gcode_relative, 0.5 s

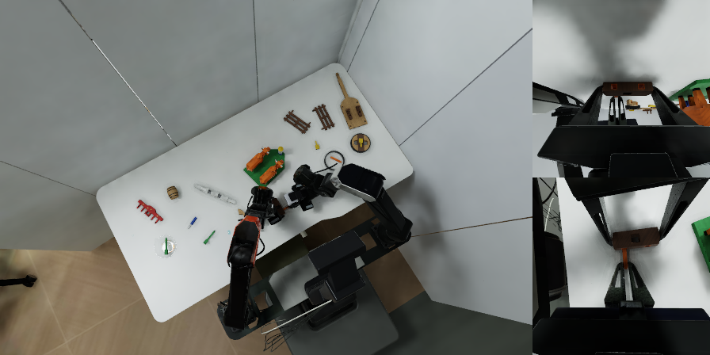R 265 -38 19, -1 64 -77, 100 -4 -5, 6. L 282 12 14, 2 -51 -86, 100 4 0, 75. Camera 119 148 1462, 20 -10 -98, -46 -89 0

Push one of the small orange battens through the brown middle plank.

T1 G91 G1 X-0.5 Y12.9 Z-0.3 A0.0 B0.0 C0.0 S0.0
T2 G91 G1 X0.0 Y0.0 Z0.0 A0.3 B0.3 C0.2 S33.8
